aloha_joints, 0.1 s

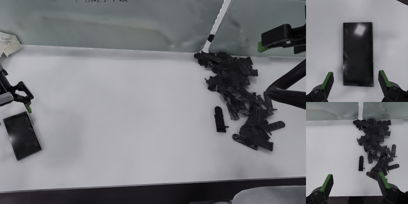R joints -2 -63 -7 -160 -2 125 -5, 349 -352 406, 48 2 -88, 1 -100 -1, 91. L joints -97 -36 113 -141 31 125 141, 359 341 47, -36 -21 -91, -48 88 -1, 90. Camera -3 20 742, 51 -16 -84, -8 -99 14
[-1.699, -0.620, 1.966, -2.466, 0.543, 2.189, 2.453, 1.00, -0.043, -1.092, -0.124, -2.786, -0.037, 2.187, -0.084, 1.00]

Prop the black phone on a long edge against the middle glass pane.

[-1.720, -0.633, 1.982, -2.441, 0.557, 2.159, 2.467, 1.00, -0.043, -1.092, -0.124, -2.786, -0.037, 2.187, -0.084, 1.00]
